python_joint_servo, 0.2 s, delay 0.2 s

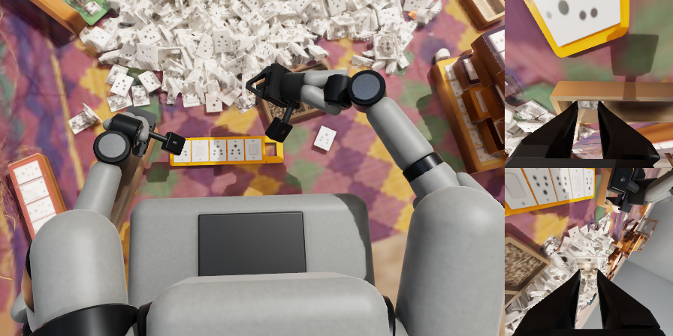R joints -4 37 -25 -106 -83 -46 -19, 426 -18 163, 30 72 -63, 2 66 75, 25. L joints 20 35 -7 -116 -80 -4 -82, 354 260 28, 4 18 -98, -95 32 2, 31. Camera 86 21 939, 21 -4 -98, -3 -100 3
right.servo_j([-0.067, 0.637, -0.441, -1.847, -1.446, -0.795, -0.333])
right.gripper.move(0.025)
left.servo_j([0.357, 0.609, -0.114, -2.025, -1.390, -0.062, -1.433])
left.gripper.move(0.031)

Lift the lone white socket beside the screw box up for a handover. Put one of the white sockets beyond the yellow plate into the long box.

right.servo_j([-0.071, 0.627, -0.445, -1.842, -1.465, -0.803, -0.310])
right.gripper.move(0.000)
left.servo_j([0.346, 0.619, -0.131, -2.025, -1.379, -0.051, -1.418])
left.gripper.move(0.000)
